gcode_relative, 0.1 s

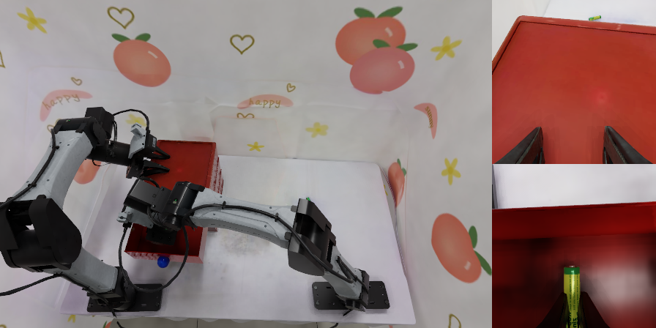R 144 201 166, 5 48 -88, 99 -12 -1, 9. L 312 191 229, 9 -83 -55, -99 -10 -1, 41. Camera -89 -44 866, 52 2 -85, -1 -100 -2

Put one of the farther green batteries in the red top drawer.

T1 G91 G1 X-0.3 Y-0.8 Z-0.7 A-0.1 B0.0 C0.1 S6.9
T2 G91 G1 X0.0 Y0.0 Z0.0 A0.0 B0.0 C0.0 S39.9
